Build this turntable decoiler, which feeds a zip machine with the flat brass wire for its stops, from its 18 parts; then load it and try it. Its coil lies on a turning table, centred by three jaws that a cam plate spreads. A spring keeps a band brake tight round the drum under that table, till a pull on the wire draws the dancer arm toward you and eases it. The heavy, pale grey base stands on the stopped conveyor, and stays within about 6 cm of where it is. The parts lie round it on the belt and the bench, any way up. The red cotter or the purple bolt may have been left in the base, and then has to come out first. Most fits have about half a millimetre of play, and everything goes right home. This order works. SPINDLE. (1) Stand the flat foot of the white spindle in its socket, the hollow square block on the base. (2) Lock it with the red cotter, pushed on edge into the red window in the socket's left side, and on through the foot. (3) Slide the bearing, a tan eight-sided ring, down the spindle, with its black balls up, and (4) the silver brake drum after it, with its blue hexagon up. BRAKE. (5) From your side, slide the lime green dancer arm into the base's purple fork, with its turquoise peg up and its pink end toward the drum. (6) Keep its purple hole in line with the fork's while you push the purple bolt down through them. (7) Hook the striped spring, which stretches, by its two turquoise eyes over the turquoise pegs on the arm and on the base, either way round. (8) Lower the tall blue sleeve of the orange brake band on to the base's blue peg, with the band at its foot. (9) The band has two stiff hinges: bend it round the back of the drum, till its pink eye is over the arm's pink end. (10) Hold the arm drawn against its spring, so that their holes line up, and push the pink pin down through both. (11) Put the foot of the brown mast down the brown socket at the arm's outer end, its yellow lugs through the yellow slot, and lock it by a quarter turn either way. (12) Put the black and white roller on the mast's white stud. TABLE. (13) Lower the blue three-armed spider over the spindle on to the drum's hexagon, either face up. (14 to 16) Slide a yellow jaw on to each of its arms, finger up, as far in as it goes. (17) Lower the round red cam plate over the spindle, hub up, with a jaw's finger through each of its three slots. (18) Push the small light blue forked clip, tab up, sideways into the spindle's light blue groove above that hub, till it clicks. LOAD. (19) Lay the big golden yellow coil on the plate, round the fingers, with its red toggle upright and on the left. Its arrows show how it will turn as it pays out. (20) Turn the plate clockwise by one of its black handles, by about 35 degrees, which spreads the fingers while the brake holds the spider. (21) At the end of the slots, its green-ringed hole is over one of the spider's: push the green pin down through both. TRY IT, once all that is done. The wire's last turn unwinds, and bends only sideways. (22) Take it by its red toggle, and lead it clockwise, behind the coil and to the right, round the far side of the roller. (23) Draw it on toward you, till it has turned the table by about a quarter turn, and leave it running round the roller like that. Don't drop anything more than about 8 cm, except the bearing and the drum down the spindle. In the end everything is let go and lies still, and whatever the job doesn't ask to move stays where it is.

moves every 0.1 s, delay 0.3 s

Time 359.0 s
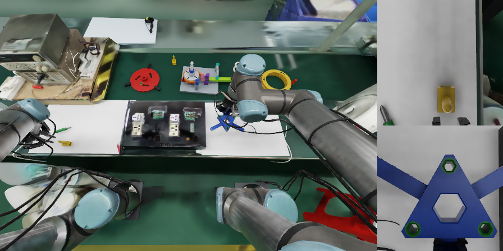C568 R546661333500600501400500505016 L333670299500600500497500400020

R467464598500539500490
R464468597500539500490
R461472593500539500490
R459476589500538500490
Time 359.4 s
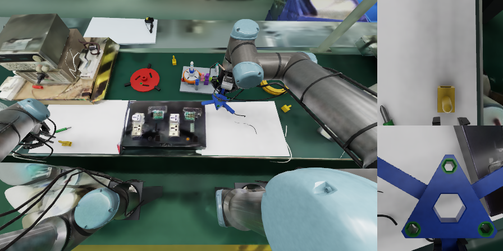C568 R540651357500600500406500534016 L333670299500600500497500400020

R459480582499537500490
R459485575499535500490
R460489567499533500490
R462492559500530500490
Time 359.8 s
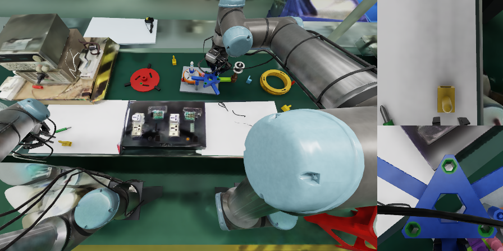C568 R531643379500600501422500563016 L333670299500600500497500400020

R466495550500527500490
R470497541500523500490
R476499532500518500490
R482501522500513500490
